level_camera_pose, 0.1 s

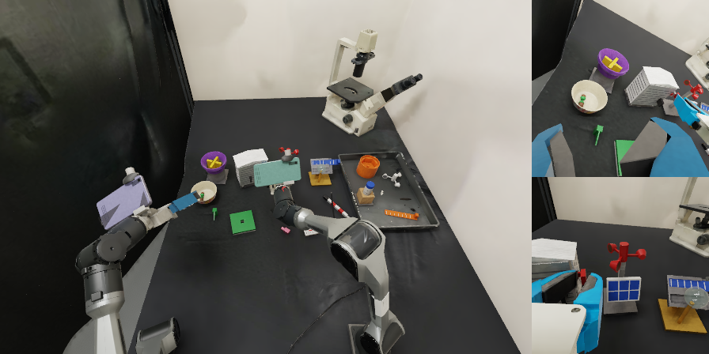R 26 738 690, -12 34 93, 99 1 12, 21. L -262 589 445, 16 47 87, 88 -46 8, 125. Camera 858, -1 75 66, 100 1 0
R506684422488534593599501512021 L434647361516547587588454508125

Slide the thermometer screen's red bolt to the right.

R507685423488534593599501513020 L434647361516547587588454508126
